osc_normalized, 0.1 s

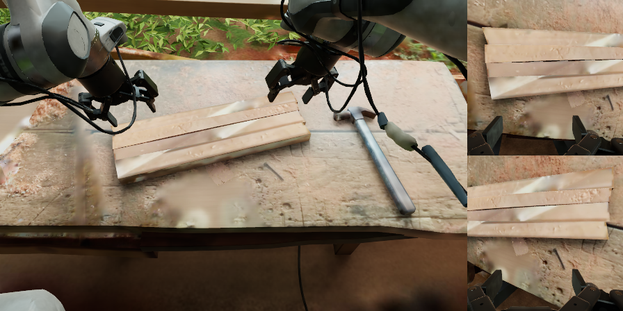R 540 -114 224, -6 34 -94, 28 -90 -34, 89. L 476 220 224, 7 -23 -97, 28 -93 24, 89. Camera -9 -24 828, 55 3 -84, 5 -100 0

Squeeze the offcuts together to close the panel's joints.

done
